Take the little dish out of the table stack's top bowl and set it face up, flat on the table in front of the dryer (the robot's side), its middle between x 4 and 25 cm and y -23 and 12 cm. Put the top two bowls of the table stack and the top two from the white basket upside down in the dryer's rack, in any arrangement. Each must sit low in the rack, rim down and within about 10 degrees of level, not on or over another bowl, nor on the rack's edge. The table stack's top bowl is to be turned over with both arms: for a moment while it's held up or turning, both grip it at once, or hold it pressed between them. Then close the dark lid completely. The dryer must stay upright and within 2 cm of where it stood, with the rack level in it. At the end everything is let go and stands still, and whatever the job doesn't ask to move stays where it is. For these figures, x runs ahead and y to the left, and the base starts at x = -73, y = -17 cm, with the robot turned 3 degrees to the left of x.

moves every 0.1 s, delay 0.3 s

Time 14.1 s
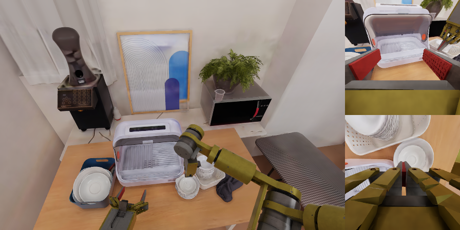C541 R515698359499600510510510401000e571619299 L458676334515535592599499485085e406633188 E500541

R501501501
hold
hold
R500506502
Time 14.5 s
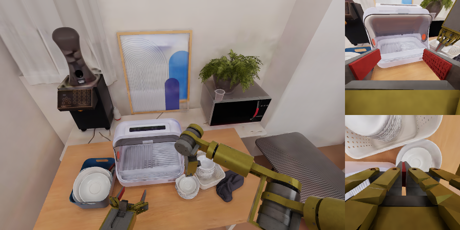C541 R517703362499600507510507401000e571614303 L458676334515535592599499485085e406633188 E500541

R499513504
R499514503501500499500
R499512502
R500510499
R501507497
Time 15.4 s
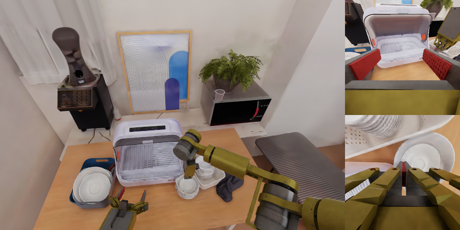C541 R516710363499600507510508401000e569614303 L458676334515535592599499485085e406633188 E500541

R500503496
hold
hold
hold
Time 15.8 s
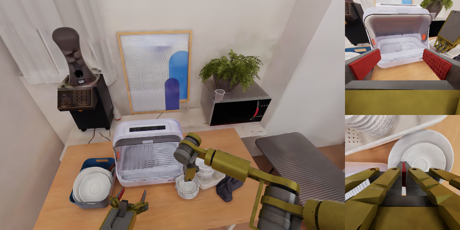C541 R516712361499600508510508401000e571615302 L458676334515535592599499485085e406633188 E500541

R501501497
R502503494
R501504492
R500503492
R501502492
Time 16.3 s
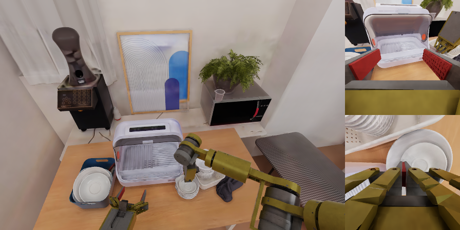C541 R516713360499600508510508401000e571616301 L458676334515535592599499485085e406633188 E500541

R501501492
R501498495
R500494498
R500482494502500500500
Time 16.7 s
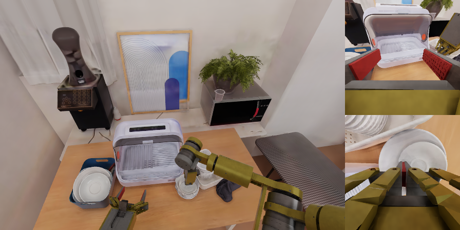C541 R516714357500600508510508401000e573619300 L458676334515535592599499485085e406633188 E500541

R501472490505500501500
R501470482507499501514
R503473475508499501511e511527473
R503480469508500501511e508532464
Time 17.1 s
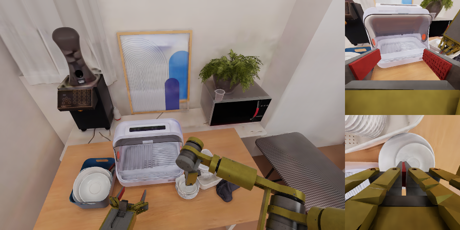C541 R517708354499599510510510401000e576622297 L458676334515535592599499485085e406633188 E500541

R502487463508500502500
R501502477505499501500
R501516493e499513479
R501511500e494508485
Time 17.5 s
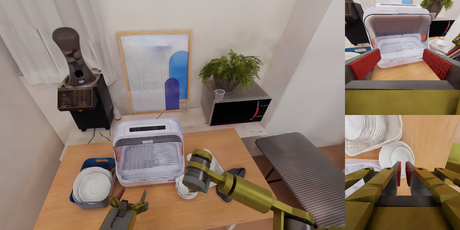C541 R518697343498597523510523403010e581633288 L458676334515535592599499485085e406633188 E500541

R499503498
hold
hold
hold
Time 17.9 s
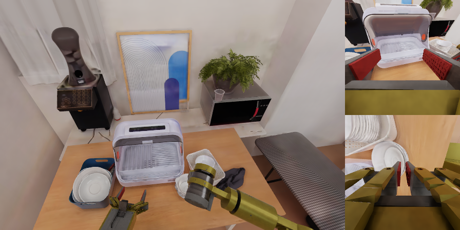C541 R519701340498597525510525404010e582638280 L458676334515535592599499485085e406633188 E500541

R500504501
R500508501501501501500
R500509501e497505488
R500509501e494505488
R499507500
R500505500
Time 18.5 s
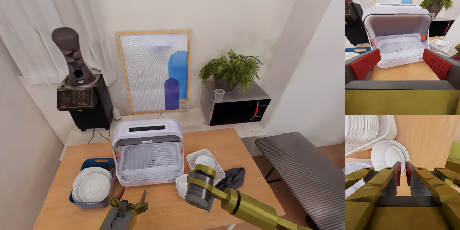C541 R518702340497596526510526404010e582638280 L458676334515535592599499485085e406633188 E500541

R500504501
R500505501
R500503501500500500490e496502494
R500500500500500500490e496502494
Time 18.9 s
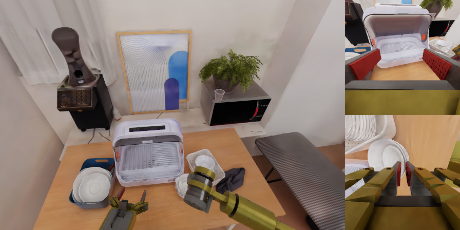C541 R518705341497596526509526404010e581640277 L458676334515535592599499485085e406633188 E500541

R499500499500500500495
hold
hold
hold
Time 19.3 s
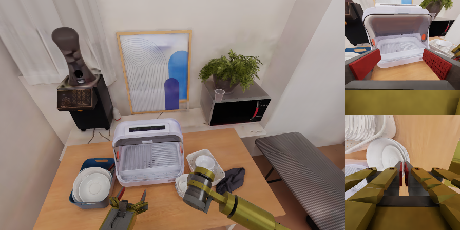C541 R518707341497596526509527404004e580640275 L458676334515535592599499485085e406633188 E500541

hold
R500492498
R500484496
R500472493
R501463492
R499477496
R498495500e496500497
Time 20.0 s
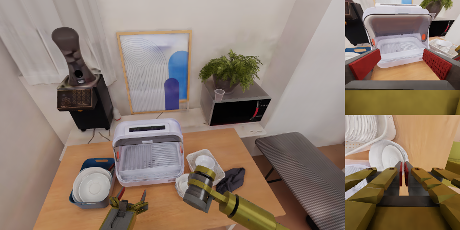C541 R519702339498597526509526404004e579640275 L458676334515535592599499485085e406633188 E500541

hold
hold
hold
hold
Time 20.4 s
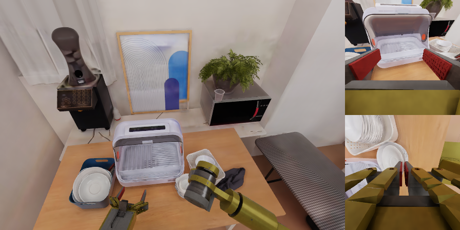C541 R518694338497596527509527404004e578639275 L458676334515535592599499485085e406633188 E500541

R493503494503492502496
R486507489507484504496
R486509487508482504496
R487509487507482503496e517513473
R487509487507482503496e513513468
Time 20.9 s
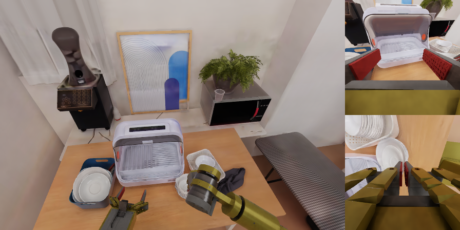C541 R517694337494596528514529405004e579640274 L458676334515535592599499485085e406633188 E500541

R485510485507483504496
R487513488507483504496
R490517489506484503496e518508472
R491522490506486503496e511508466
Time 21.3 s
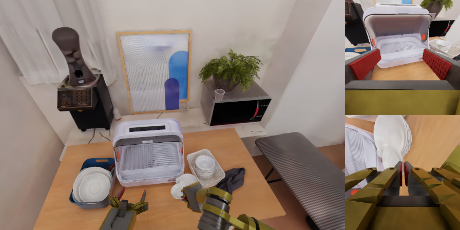C541 R509698332478590537540543419004e589646263 L458676334515535592599499485085e406633188 E500541

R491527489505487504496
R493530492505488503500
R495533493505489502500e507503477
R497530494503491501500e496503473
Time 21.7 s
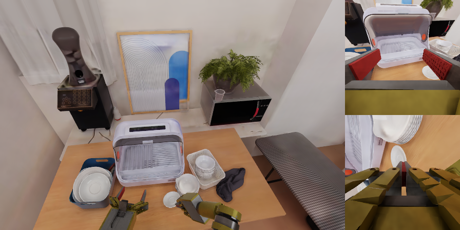C541 R503705327463584539555554436000e597649253 L458676334515535592599499485085e406633188 E500541

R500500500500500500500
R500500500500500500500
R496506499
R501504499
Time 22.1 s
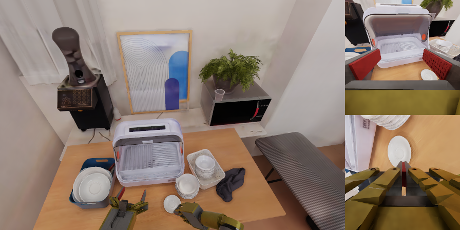C541 R501717325456582538562558447000e601650246 L458676334515535592599499485085e406633188 E500541

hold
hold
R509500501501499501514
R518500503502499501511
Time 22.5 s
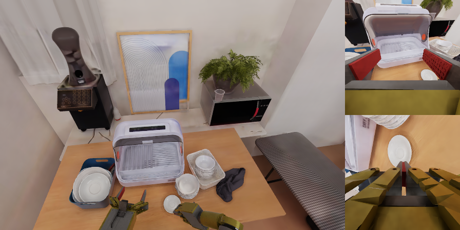C541 R500717325455581537562558447000e601650245 L458676334515535592599499485085e406633188 E500541

R520502504502499501511e509500482
R518503503e505500480
R509507504
R499508504
R498505502
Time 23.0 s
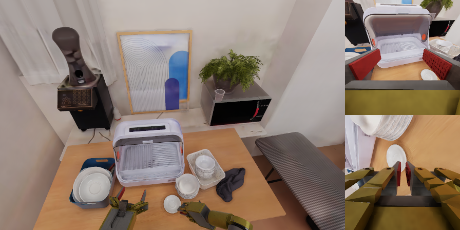C541 R507718326453579539562561450010e605650242 L458676334515535592599499485085e406633188 E500541

Re496500494
Re497500494
hold
hold
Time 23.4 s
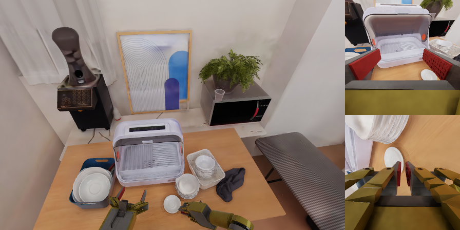C541 R508720327453579539562561450010e605650241 L458676334515535592599499485085e406633188 E500541

hold
R498503502501500501500
R496507503
R496508502
R496506503
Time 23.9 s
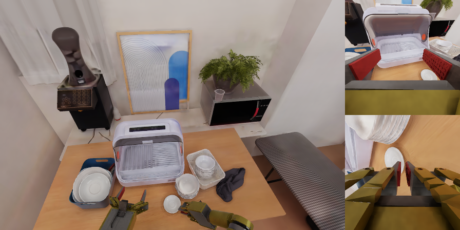C541 R507720328452579539561562450010e604650240 L458676334515535592599499485085e406633188 E500541

R497505503e490500495
R498504502e489500493
R497503501
R497503502
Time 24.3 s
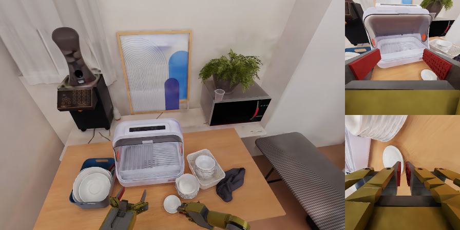C541 R506723329452579539561562451010e602650240 L458676334515535592599499485085e406633188 E500541

R498502501500500500490
R500500500500500500490
R500500500500500500495
hold
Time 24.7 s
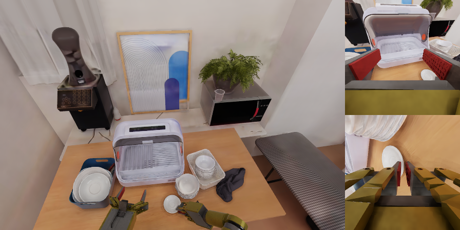C541 R505725329452579539561562451007e599650239 L458676334515535592599499485085e406633188 E500541

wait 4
R499493499
R498487498
R496481495
R494476492
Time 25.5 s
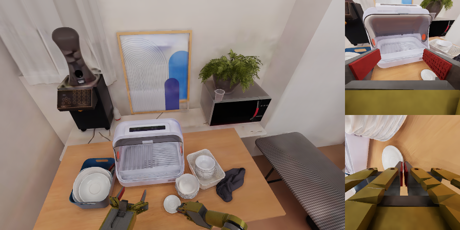C541 R505724330452579539561562450002e599650239 L458676334515535592599499485085e406633188 E500541

R496485495e492500491
R499497499e494500493
hold
hold
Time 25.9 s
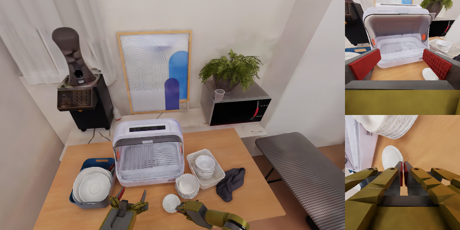C541 R504717328453579539561562451002e598650238 L458676334515535592599499485085e406633188 E500541

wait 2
R497506495
R493511491
R494513492
R496513495
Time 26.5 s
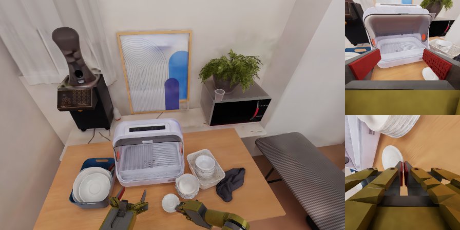C541 R503716327452578539561562451002e596650236 L458676334515535592599499485085e406633188 E500541

R499511497
R500510499
R500507500
R500505500
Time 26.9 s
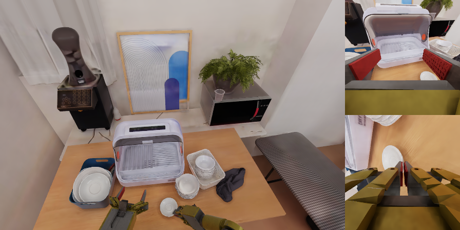C541 R500721324452578539561562451002e595650234 L458676334515535592599499485085e406633188 E500541

R500503500499499500514
R500501500499499500510
R500499501500500500509
hold
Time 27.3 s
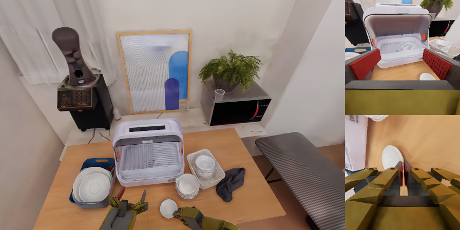C541 R500724324452579539561562451003e595650234 L458676334515535592599499485085e406633188 E500541

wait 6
R505492496
R510484493500501500500
R510475496500507500535
R509469500500513499535
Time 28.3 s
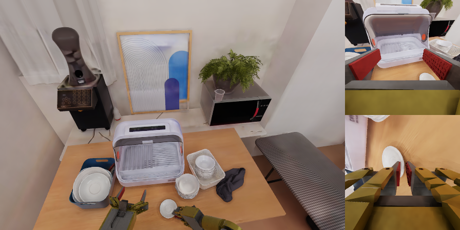C541 R500724325452579539561562451011e595650235 L458676334515535592599499485085e406633188 E500541

R509465503499517499525
R508461506499520500507
R511465508499521500500
R514472509498521500500
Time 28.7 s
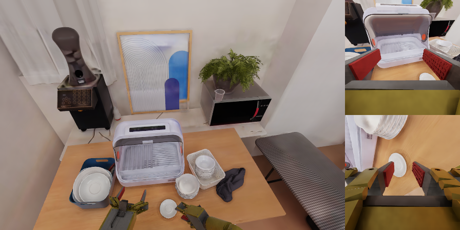C541 R506715323457580543557561444040e592650227 L458676334515535592599499485085e406633188 E500541

R520480510498521500500e484497502
R523486511499520500500e494501510
R519493514500516499500
R515499514500513500500
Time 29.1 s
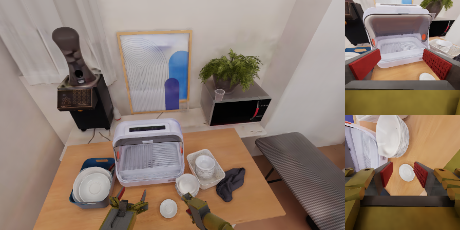C541 R513700327476581553533558426045e575646219 L458676334515535592599499485085e406633188 E500541

R507509513500507500500e509506520
R500517513e519509528
R501510510
R500501503
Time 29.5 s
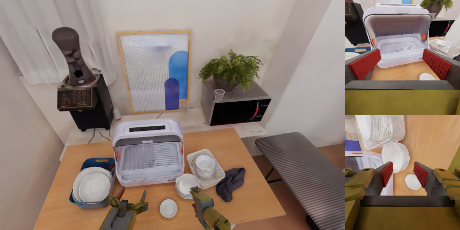C541 R521698332489582557515558420045e572645222 L458676334515535592599499485085e406633188 E500541

hold
hold
R500504503499500500474
R500508505499500500474
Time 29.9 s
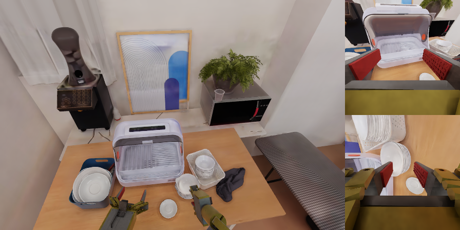C541 R520701335490581557515558420045e576647228 L458676334515535592599499485085e406633188 E500541

R500508506500500500482e512504515
R499508506e515504517
R500507506
R500506505
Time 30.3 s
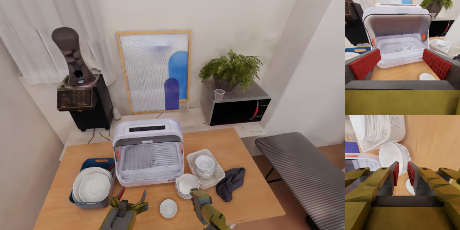C541 R521703336490582556516557420018e576648229 L458676334515535592599499485085e406633188 E500541

R499506504
R499506504e508502511
R500503502500500500490e508502510
R501500502500499500490
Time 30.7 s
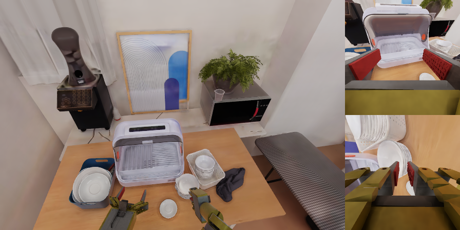C541 R520706339489582557515558420017e580649234 L458676334515535592599499485085e406633188 E500541

R500500500500500500493
hold
hold
hold
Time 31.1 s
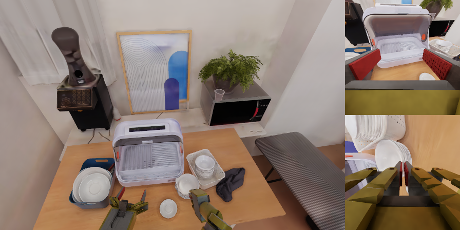C541 R520708340489582556515557420004e582649237 L458676334515535592599499485085e406633188 E500541

hold
hold
R500501502
R499503504
R499502502500500500496
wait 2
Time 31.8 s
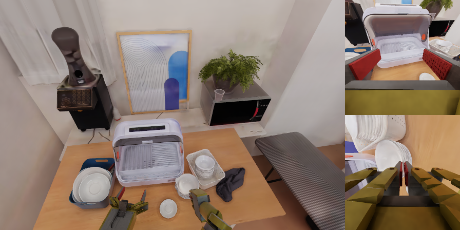C541 R520708340489582557516558420004e582649237 L458676334515535592599499485085e406633188 E500541

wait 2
R496491498
R493482496
R491472495e492498505
R490464494e489498506
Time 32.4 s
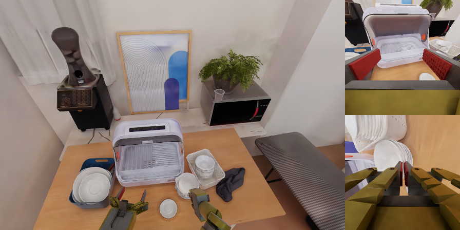C541 R520708340490582556515557420003e581649238 L458676334515535592599499485085e406633188 E500541

R493477498
R498495500
hold
hold
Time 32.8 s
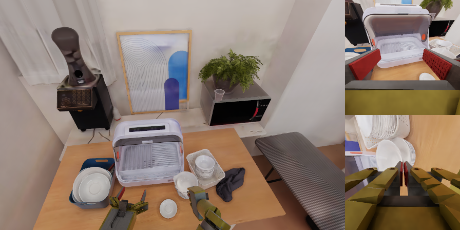C541 R516697338490582556515557419003e578648239 L458676334515535592599499485085e406633188 E500541

R496495494498503509497 L503502501497499493473
R493490488496506518497 L507503502495497485473
R494491486496507520497 L507503503494496483481e493508509
R494492487496507520497 L507504503493496484500e488511512
R494494488496507520497 L509502503494497484507
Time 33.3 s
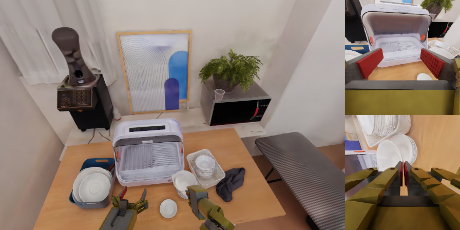C541 R515695337486582556511557419002e578648237 L459676334516536592599494485078e407633188 E500541

R494495491496507519497e520500482 L509503503494497483500
R494497493495507519497e521500486 L508504503494496483500e490508511
R494497496496507519497 L507503503494496484500e484511514
R493498495496507520498 L509503503494497484500
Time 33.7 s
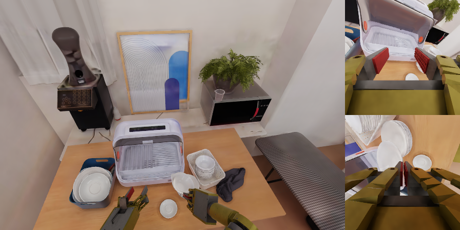C541 R511691332464576554481551416002e584649225 L463679335521542588593465494057e405635192 E500541

R494499494496507520498 L508503503494496483500
R495499495495508519498 L507503503494496483500e491506510
R494499495495507519498e520496487 L507503503494496483500e487508512
R494498496496507519498e522496489 L509502503494497484500
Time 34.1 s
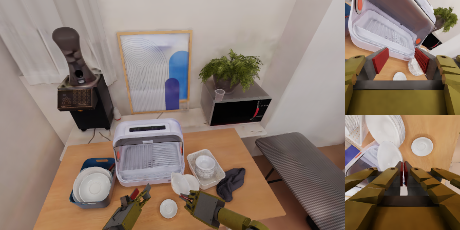C541 R507689330447565555458536417002e591648218 L466680336527544586581442504057e402638196 E500541

R493498496496507519498 L508503503494497484500
R493498495496507520498 L508503503494496483500
R494499495496507519500 L507504503493496483500
R494499495495507519500 L507504503493496483500e493504508
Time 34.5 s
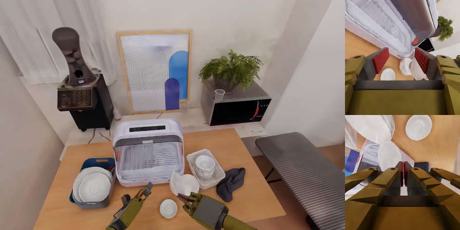C541 R504687329436550558441515421001e598646211 L470682337533545583563424516057e400640199 E500541

R500500500500500500500 L500500500500500500500
R500500500500500500500 L500500500500500500500
R497496501499503507500 L503501500497498493500
hold
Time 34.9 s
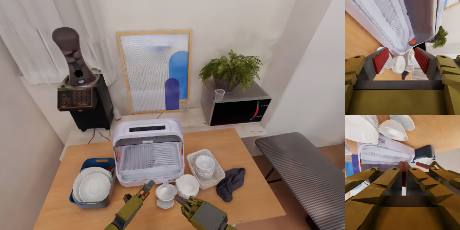C541 R501686327430537561433496426000e601644207 L473683338539544581544414526057e399641201 E500541

hold
hold
R499504500500495491540
R497507500501491482540
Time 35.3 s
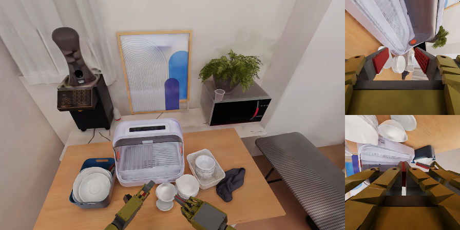C541 R500685327430535562432494427000e601644207 L473683338539544581541413527057e398641201 E500541

R495503503503491480533
R495506502503491480513
R495506502502490480500
R495506502502490480500e488508534
R494504503503490480500
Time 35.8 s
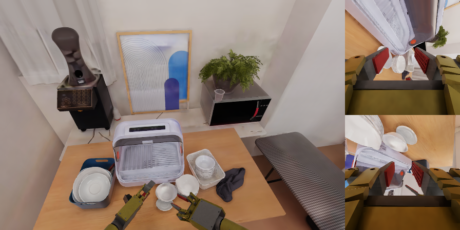C541 R500690327434550555440509420037e597646212 L473683338539544581541413527057e398641201 E500541

R496505503503491480500
R495505502502491480500
R494506502502490480500
R493504504503490480500
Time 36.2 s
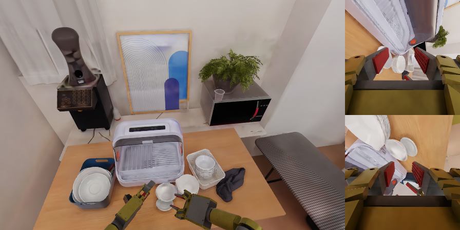C541 R499693327445568548459527413038e591649225 L473683338539544581541413527057e398641201 E500541

R495505503502490480500
R494505503502490481500
R494505503502491480500
R495509503502492483500
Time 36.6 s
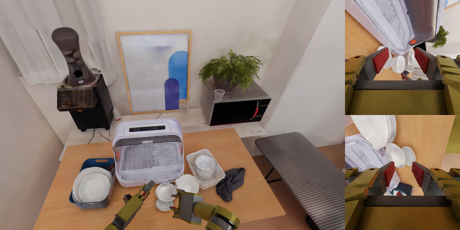C541 R497697328464583542486540409038e580649240 L473683338539544581541413527057e398641201 E500541

R494510506502493488500
R495515509501497494500
R495519511
R498512506
